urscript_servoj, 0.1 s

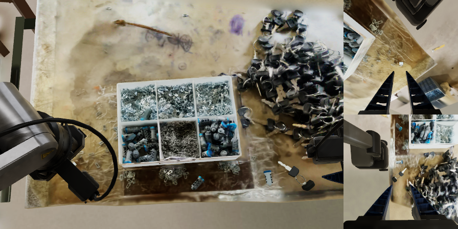R joints -105 -105 90 -111 58 -79 27, 310 -300 125, -1 26 -97, 100 3 0, 49. L joints -113 78 -101 -112 -72 -72 -7, 358 229 68, 2 0 -100, -69 72 -1, 31. Camera 203 11 830, 30 -2 -95, -6 -100 0
servoj([-1.8322, -1.8258, 1.5636, -1.9344, 1.0098, -1.3843, 0.4667]) # right
rq_move(131) # right
servoj([-1.9739, 1.3531, -1.7635, -1.9469, -1.2535, -1.2526, -0.1177]) # left
rq_move(178) # left

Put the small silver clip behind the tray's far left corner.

rq_move(128) # right
servoj([-1.9707, 1.3515, -1.7645, -1.9471, -1.2544, -1.2522, -0.1140]) # left
rq_move(177) # left
